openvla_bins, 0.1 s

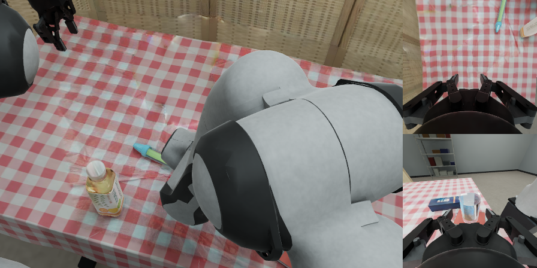R 203 202 874, 81 56 15, -43 75 -50, 85. L -343 -247 1042, 17 60 79, -27 79 -54, 58. Camera 927, 0 -56 -83

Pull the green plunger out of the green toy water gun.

119 122 127 129 127 129 247 128 128 128 128 128 128 175
